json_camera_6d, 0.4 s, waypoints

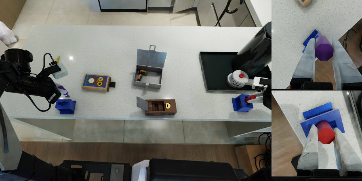R 499 34 655, -30 27 91, 43 -82 38, 19. L -281 -3 582, 28 14 95, 67 68 -30, 20. Camera 691, 0 -43 -90
{"right": {"position": [0.499, 0.034, 0.655], "rotation": [-0.848, -0.513, -0.133, 0.434, -0.816, 0.382], "gripper": 0.019}, "left": {"position": [-0.281, -0.003, 0.582], "rotation": [0.687, -0.720, -0.094, 0.671, 0.679, -0.297], "gripper": 0.020}}

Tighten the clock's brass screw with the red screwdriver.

{"right": {"position": [0.499, 0.034, 0.655], "rotation": [-0.848, -0.513, -0.133, 0.434, -0.816, 0.382], "gripper": 0.000}, "left": {"position": [-0.316, 0.011, 0.581], "rotation": [0.653, -0.755, -0.060, 0.711, 0.638, -0.296], "gripper": 0.000}}
